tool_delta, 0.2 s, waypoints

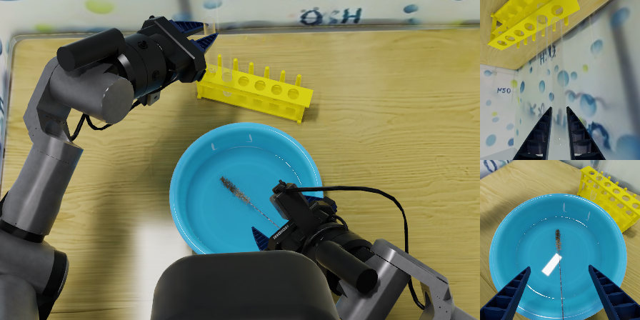R 61 1163 290, -46 71 53, 75 -1 66, 80. L -53 1049 572, 57 57 59, -71 -2 71, 19. Camera 1295, 0 95 32, 100 0 0

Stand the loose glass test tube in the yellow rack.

R499500497500504501521 L500503500500500500481
